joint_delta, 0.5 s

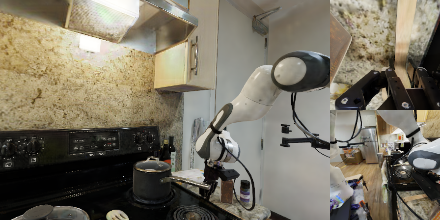R joints -18 30 -14 -118 33 151 -38, 527 -306 20, 17 7 -98, 31 94 12, 27. Camera 342 505 439, 46 -89 1, -89 -46 4

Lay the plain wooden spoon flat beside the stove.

R507480491493488488511510
